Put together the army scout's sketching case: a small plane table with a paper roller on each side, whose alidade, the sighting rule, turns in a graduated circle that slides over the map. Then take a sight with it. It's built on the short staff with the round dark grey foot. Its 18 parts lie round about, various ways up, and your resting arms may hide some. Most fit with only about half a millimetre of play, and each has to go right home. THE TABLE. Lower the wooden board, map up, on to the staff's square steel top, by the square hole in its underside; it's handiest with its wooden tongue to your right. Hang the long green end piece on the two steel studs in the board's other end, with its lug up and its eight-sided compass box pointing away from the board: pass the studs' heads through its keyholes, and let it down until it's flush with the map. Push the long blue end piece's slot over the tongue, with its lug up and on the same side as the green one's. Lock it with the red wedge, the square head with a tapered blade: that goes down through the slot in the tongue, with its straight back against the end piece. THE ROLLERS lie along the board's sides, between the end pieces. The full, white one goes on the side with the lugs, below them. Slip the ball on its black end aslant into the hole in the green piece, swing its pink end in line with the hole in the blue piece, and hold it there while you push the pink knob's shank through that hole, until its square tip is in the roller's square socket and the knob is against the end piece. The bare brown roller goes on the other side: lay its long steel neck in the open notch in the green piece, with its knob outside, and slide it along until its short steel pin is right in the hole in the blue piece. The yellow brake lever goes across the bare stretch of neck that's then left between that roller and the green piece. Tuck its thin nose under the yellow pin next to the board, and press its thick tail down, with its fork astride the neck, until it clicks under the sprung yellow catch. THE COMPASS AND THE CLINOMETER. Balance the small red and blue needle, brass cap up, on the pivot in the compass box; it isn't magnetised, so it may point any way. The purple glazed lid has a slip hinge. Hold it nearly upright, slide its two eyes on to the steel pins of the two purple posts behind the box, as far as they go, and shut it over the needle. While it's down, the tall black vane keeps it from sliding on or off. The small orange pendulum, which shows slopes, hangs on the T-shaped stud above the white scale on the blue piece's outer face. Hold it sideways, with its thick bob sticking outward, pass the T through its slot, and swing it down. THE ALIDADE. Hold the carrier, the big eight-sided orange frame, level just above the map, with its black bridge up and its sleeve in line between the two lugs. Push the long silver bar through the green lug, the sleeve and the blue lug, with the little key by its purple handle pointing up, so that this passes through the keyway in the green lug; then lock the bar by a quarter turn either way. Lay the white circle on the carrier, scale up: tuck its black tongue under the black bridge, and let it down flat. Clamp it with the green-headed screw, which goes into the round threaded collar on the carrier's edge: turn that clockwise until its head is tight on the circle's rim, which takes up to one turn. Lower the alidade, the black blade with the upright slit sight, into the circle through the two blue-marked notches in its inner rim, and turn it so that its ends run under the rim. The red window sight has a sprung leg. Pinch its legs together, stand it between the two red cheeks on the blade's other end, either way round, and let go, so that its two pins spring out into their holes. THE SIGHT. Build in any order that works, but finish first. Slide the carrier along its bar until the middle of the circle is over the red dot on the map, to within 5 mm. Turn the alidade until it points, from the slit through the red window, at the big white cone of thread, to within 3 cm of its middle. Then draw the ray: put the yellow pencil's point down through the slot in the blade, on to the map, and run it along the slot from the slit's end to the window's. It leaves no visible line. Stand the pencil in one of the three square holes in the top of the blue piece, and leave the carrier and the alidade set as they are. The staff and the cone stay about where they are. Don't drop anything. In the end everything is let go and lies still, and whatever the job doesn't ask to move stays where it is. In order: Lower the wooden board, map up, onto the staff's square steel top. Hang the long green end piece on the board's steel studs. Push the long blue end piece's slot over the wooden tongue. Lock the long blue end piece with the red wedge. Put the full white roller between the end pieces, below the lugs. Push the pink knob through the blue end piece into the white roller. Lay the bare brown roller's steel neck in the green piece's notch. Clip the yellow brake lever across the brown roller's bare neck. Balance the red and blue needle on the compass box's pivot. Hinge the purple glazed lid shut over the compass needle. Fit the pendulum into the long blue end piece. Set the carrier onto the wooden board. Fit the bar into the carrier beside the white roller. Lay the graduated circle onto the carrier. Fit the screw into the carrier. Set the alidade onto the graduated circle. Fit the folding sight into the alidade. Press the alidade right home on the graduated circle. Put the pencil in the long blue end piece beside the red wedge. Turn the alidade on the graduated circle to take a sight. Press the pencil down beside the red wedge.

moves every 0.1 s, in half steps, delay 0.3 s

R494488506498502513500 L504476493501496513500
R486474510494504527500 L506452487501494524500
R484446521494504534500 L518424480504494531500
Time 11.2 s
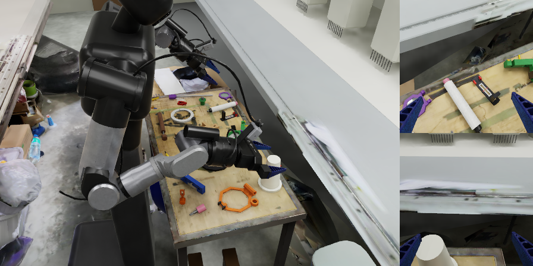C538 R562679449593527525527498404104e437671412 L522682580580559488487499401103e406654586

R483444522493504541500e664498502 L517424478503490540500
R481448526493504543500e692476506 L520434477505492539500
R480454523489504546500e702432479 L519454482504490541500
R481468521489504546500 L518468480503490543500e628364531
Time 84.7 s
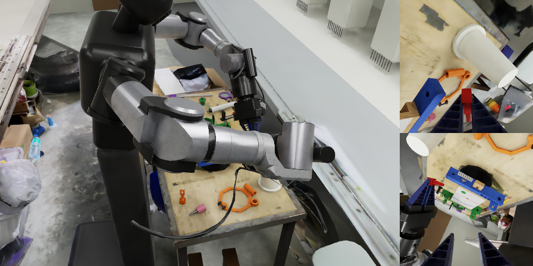C538 R536665441484568572425539447030e490600379 L548692483522577439572446457011e495628579

L468478486495544449490
L471478486494540446490
L468478486496540445490
L470478488496538445490
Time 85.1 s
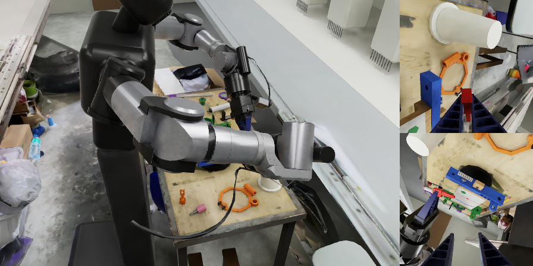C538 R536665441484568572425539447030e490600379 L542687480522566428528425440011e490631584

L470480488495536442490e466530519
L470484488495534442490e466534516
L470486488498532441490
L472486489499530440490
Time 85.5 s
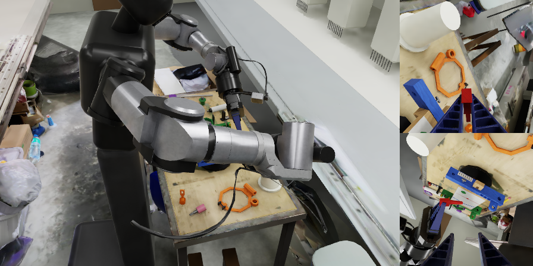C538 R536665441484568572425539447030e490600379 L535682477525552418470424443011e484635589

L469492489500528438490
L469498489500526438490
L467500488501526436490e465530506
L469500489501522436490e466532504
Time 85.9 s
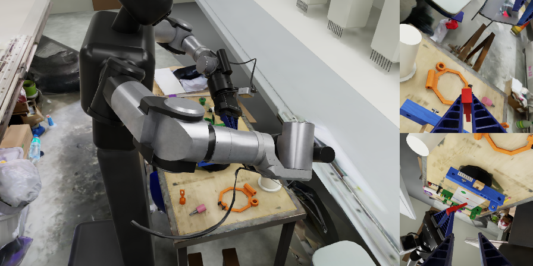C538 R536665441484568572425539447030e490600379 L529679474526539412427449456010e477640592

L474506488499518447490
L478516490501516458490
L491530496501506479490
L500538500
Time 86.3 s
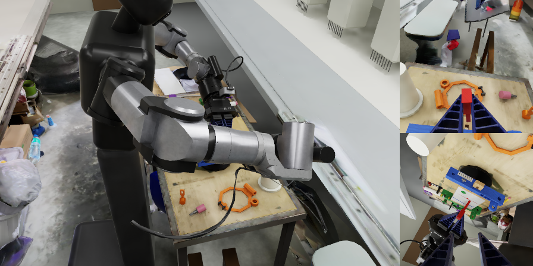C538 R536665441484568572425539447030e490600379 L524679472526529408406486469010e472644593

L504524501
L504510501e490516493
L503500499e493510496
hold
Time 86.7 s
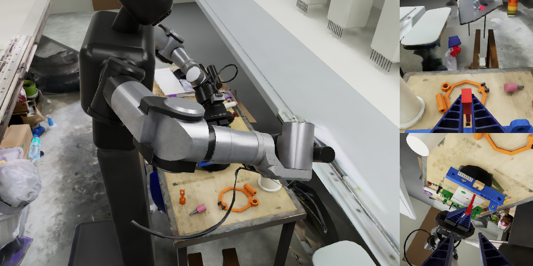C538 R536665441484568572425539447030e490600379 L521685472525526407404499474010e468649591

hold
hold
L502504501
L501508498
